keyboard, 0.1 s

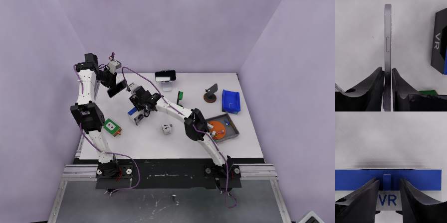R -185 846 565, -55 66 51, 68 0 73, 28. L -321 746 643, 43 78 46, 75 -2 -66, 10. Camera 951, 0 85 52, 100 0 0

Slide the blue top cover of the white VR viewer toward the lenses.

R> s1 x3 L> x10
